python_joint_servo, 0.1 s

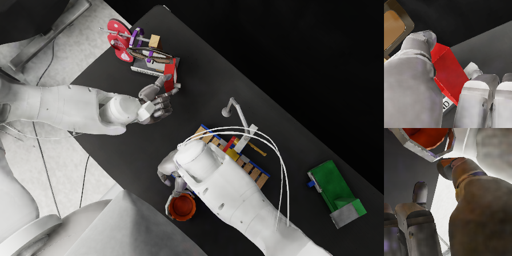R joints 99 -4 -31 89 -91 32 18, 225 72 122, -41 -42 -81, -19 -83 52, 25, tips -42 -82 195, -38 -113 194, -19 -80 96, 0 -82 92, 20 -87 81. L joints 64 -72 -8 107 76 -9 23, 459 291 139, 98 -17 5, -1 -33 -94, 64, tips -51 65 200, -50 139 200, -17 78 100, 1 80 93, 21 83 84. Camera 261 25 998, 15 14 -98, 68 -73 0
right.servo_j([1.723, -0.068, -0.547, 1.549, -1.581, 0.566, 0.308])
right.gripper.move(0.025)
right.move_thumb(-0.042, -0.082, 0.195)
right.move_index(-0.038, -0.113, 0.194)
right.move_middle(-0.019, -0.080, 0.096)
right.move_ring(0.000, -0.082, 0.092)
right.move_little(0.020, -0.087, 0.081)
left.servo_j([1.120, -1.263, -0.148, 1.865, 1.328, -0.166, 0.397])
left.gripper.move(0.064)
left.move_thumb(-0.051, 0.065, 0.200)
left.move_index(-0.050, 0.139, 0.200)
left.move_middle(-0.017, 0.078, 0.100)
left.move_ring(0.001, 0.080, 0.093)
left.move_little(0.021, 0.083, 0.084)

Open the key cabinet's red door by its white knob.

right.gripper.move(0.028)
right.move_thumb(-0.041, -0.082, 0.195)
right.move_index(-0.038, -0.112, 0.194)
left.servo_j([1.138, -1.223, -0.130, 1.847, 1.366, -0.222, 0.430])
left.gripper.move(0.067)
left.move_index(-0.049, 0.138, 0.200)
